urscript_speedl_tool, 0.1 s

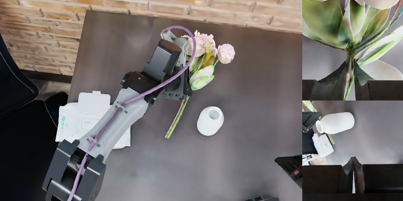R 308 885 134, -32 67 67, 56 71 -43, 0. L 99 974 338, 57 74 35, 82 -49 -30, 11. Camera 1056, 0 95 30, 100 0 0

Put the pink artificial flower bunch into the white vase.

speedl(in_tool([0.000, 0.000, 0.000, 0.00, 0.00, 0.00]), a=5) # right
rq_move(255) # right
speedl(in_tool([0.118, 0.153, -0.126, -0.58, 0.71, 0.42]), a=5) # left
rq_move(255) # left
